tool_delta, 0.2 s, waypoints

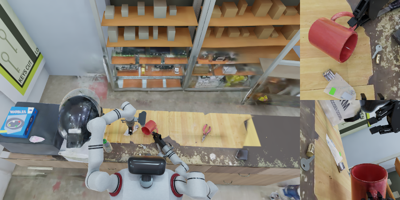R 42 1259 530, -59 10 80, 21 -94 27, 10. L -117 1194 521, 0 100 1, -12 1 -99, 24. Camera 1342, 1 83 55, 100 -1 0

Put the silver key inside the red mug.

R500499500501500500490 L580543576499501577501
